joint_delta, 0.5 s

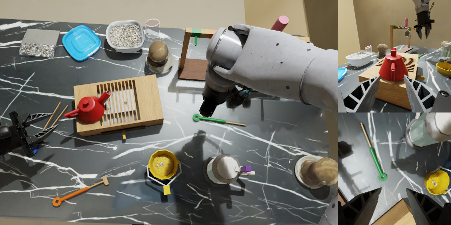R joints 29 -72 -61 -86 -88 -44 -41, 400 -133 156, -20 5 -98, -87 44 20, 40. L joints -78 30 101 -67 -61 -30 -71, 355 322 122, 53 -84 -13, -84 -54 1, 38. Camera 164 3 854, 30 -3 -95, 3 -100 4

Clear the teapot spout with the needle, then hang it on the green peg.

R417302439580462495535499 L497492513500494496503501
